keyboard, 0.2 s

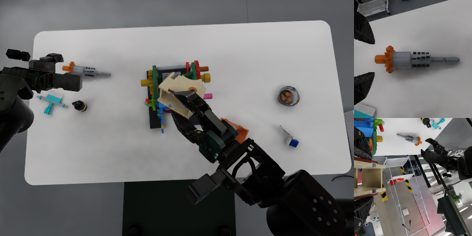R -12 542 130, -67 26 69, 12 -88 45, 64. L -420 792 310, -8 88 46, -16 44 -88, 51. Camera 867, -1 99 17, 100 1 0

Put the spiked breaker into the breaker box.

R> a1 r2 w11 k5 e3 j6 x13
